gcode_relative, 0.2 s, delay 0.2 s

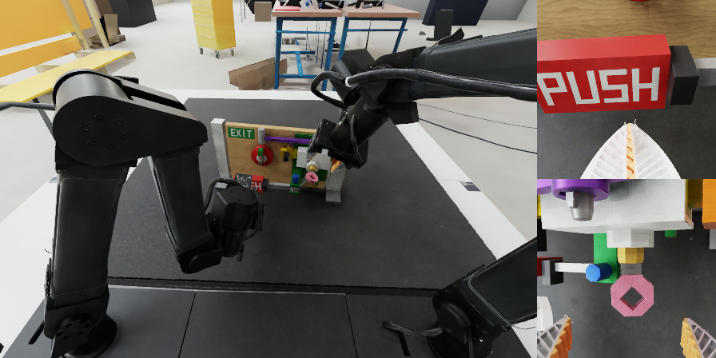R 308 -115 171, 37 27 -89, -14 -93 -35, 56. L 309 53 60, 95 -16 -29, -17 -99 -1, 0. Camera -123 -2 487, 76 2 -65, 2 -100 0

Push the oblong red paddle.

T1 G91 G1 X0.0 Y0.0 Z0.0 A0.0 B0.0 C0.0 S56.3
T2 G91 G1 X0.4 Y-0.4 Z0.0
